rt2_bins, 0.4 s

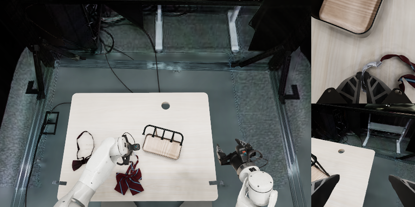R 358 -303 274, 80 21 -57, 27 -96 2, 82. L 394 136 15, 14 -20 -97, -99 -12 -12, 3. Camera 80 -2 1312, 41 0 -91, 0 -100 0

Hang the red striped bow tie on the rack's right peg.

0 128 128 128 128 128 128 0 117 122 156 128 121 122 255
